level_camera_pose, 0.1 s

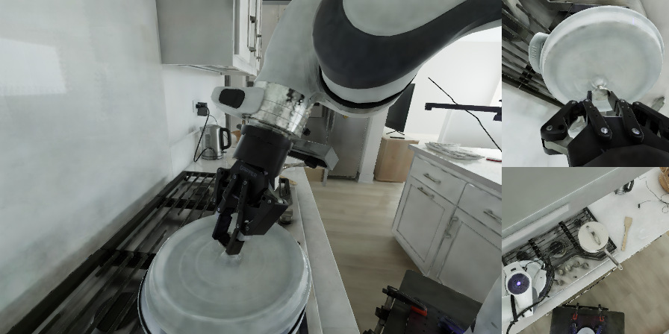R -27 212 265, -32 91 -25, 60 -1 -80, 35. Camera 426, 1 35 94, 100 -3 0
R493553316468591475560499420035

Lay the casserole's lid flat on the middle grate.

R489540327463591480548500412000
